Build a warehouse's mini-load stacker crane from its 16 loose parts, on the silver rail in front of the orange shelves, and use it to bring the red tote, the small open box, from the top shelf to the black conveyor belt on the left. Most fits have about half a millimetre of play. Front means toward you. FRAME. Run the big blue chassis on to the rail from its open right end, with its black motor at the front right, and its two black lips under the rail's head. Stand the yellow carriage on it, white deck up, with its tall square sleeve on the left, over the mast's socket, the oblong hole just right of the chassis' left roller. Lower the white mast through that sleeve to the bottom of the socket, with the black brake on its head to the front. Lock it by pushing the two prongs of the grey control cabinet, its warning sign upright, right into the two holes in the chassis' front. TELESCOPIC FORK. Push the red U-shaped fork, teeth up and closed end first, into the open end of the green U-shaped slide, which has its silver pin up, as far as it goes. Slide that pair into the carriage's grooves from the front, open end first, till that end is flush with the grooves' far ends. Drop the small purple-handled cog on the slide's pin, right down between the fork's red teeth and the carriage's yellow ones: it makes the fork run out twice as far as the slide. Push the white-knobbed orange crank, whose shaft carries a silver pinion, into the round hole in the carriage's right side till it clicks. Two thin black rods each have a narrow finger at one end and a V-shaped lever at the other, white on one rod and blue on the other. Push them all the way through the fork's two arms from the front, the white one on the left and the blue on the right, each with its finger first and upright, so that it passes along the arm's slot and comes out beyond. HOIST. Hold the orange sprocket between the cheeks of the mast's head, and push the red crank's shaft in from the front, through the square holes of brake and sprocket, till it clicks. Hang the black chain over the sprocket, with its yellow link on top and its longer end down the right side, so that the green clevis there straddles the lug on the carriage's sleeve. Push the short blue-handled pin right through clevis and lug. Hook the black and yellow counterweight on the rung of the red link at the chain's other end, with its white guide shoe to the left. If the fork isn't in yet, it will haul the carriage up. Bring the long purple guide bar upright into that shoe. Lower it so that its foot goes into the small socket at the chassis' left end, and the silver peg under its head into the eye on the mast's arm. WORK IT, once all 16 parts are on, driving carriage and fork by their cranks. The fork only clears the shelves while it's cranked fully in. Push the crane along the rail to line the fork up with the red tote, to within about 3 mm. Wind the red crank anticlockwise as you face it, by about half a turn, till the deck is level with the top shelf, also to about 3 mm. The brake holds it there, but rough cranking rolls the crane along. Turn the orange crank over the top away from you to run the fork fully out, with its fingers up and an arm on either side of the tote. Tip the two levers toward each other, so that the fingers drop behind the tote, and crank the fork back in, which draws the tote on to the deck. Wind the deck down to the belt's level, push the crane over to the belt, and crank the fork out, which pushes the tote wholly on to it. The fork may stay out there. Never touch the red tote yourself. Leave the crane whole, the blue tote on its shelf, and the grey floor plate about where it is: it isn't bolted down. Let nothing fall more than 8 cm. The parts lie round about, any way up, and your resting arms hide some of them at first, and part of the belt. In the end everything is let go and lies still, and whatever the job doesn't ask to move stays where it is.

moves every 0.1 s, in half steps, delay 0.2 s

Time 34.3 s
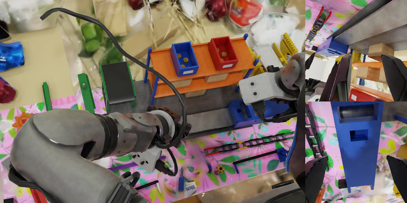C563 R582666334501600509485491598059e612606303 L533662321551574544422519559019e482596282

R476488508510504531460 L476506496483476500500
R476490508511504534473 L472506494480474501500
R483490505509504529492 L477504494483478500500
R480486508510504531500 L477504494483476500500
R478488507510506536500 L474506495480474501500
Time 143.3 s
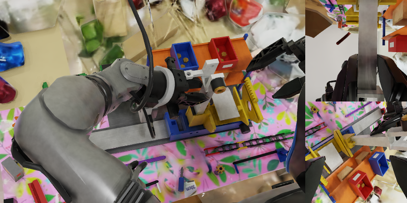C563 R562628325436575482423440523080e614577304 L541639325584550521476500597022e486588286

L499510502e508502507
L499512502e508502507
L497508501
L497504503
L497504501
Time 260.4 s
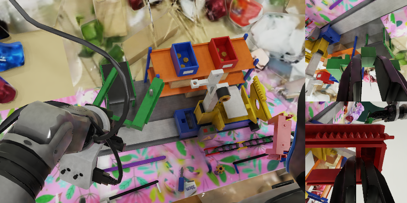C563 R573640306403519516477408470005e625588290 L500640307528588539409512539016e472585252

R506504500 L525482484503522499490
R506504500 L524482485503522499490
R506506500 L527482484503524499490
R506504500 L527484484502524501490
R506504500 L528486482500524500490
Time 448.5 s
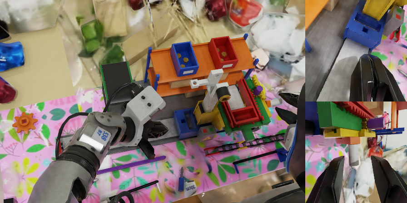C563 R585658332443543570491412547033e622595295 L526670319576559528552473419000e483620267

R526502475495498496479
R523510472489496496479
R524516468485494495489
R529518468484494492500
R525518473486496491500
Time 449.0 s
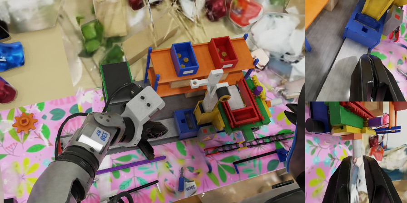C563 R588658327441546567491414551013e623593294 L526670319576559528552473419000e483619267

R525518473486496491500
R526518469484494490500
R529520466482494491500
R529520466482494491500
R527518472486496491500
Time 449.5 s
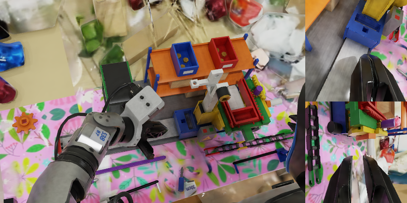C563 R590661322439554558487421560013e623591293 L526670319576559529552473419000e483619267

R529516472488496491500
R529516472486496491500
R529516472486496491500
R527516474486496491500
R526516475488496491500
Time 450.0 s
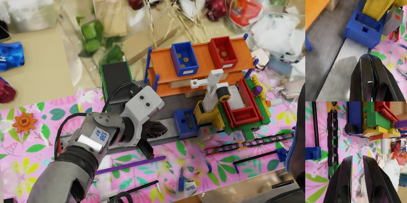C563 R592663317437560550484427567013e624591292 L526670319576559529552473419000e483619267

R528516476488496491500
R526514480491498490500
R525512479493498491500
R523512478492498493500
R525512479492498493500
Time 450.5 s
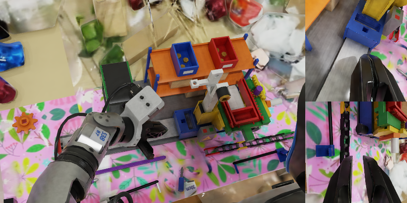C563 R594665314437563545481432570013e624591292 L526670319576559529552473419000e483619267

R524512481493498491500
R521512482493498491500
R521512482492498493500
R521512482492498493500
R522512480492498493500
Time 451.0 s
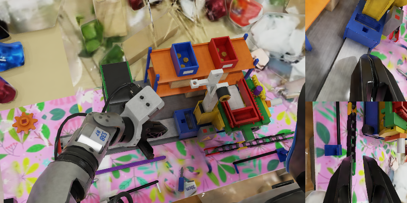C563 R594665311436565541480434573013e624591292 L526670319576559529552473419000e483619267

R522512480492498493500
R522512480492498493500
R524512481493498491500
R522512480493498491500
R522512480493498491500
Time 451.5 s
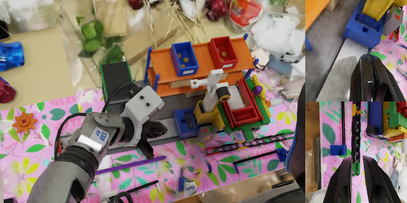C563 R595666310436567538479437575013e624591292 L526670319576559529552473419000e483619267

R521510484495498492500
R519508488496500492500
R519508490496500492500
R519508490496500492500
R518508492496500492500
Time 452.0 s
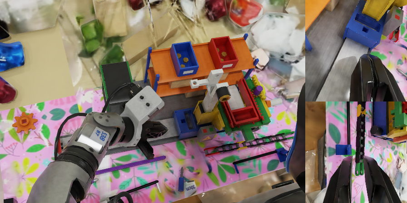C563 R596667308436568535477439576013e624591292 L526670319576559529552473419000e483619267

R518506492498500493500
R520506492498502493500
R519506494498502493500
R519506494498502493500
R519506494498502493500
R520506492498500493500
R518506492498500493500
R515504495
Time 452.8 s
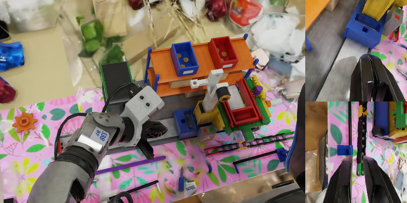C563 R596667308436569534477440577013e624591292 L526670319576559529552473419000e483619267

R515504495
R515504495
R512504496
R512504496
R512504496
R512504496
R512504496
R512504496
R512502496
R510502497
R506500500
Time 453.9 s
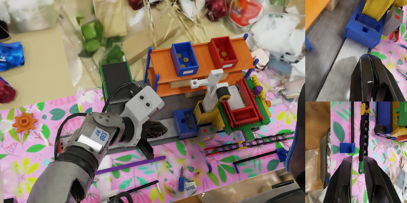C563 R597668307437570534476441577013e624592292 L526670319576559529552473419000e483619267

R504500499
R504500499
R504500499
R499508502
R497516503
R494522504
R494520506
R495518507
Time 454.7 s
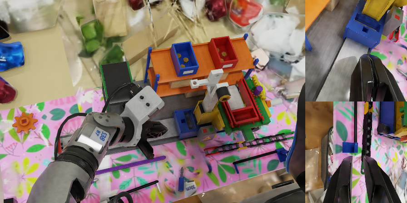C563 R596670307437570533475441577013e624593292 L526670319576559529552473419000e483619267

R498514506
R496512505
R495510507
R494510506
R493508508
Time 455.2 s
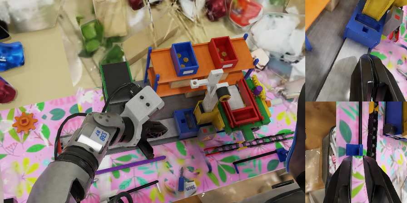C563 R595673307438571533474442577013e623596293 L526670319576559529552473419000e483619267

R495506509
R495504509
R495506509
R492506510
R492506510
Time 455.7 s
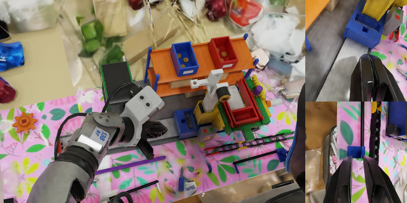C563 R594675308438572532474443578013e622597294 L526670319576559529552473419000e483619267

R492506510
R492506510
R492506510
R494504511
R492504510
